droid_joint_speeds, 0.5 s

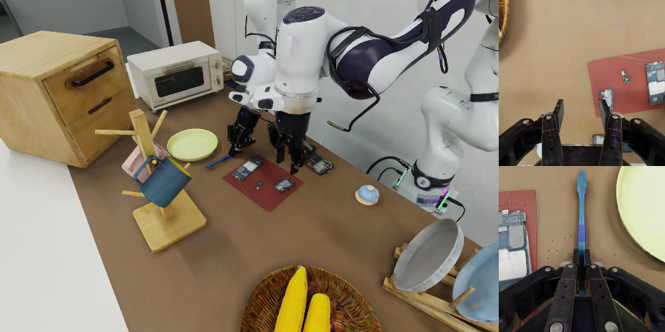R joints 13 8 16 -139 -71 163 92, 488 -82 16, 54 3 -84, 8 -100 1, 9. L joints -20 -2 -4 -117 -1 114 -18, 512 210 177, 0 1 -100, -1 -100 -1, 50. Camera 898 574 638, -44 -60 -67, -80 59 0

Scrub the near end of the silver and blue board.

[0.02, -0.20, 0.09, -0.04, 0.71, -0.10, -0.59, 1.00, 0.00, 0.00, 0.00, 0.00, 0.00, 0.00, 0.00, 0.44]
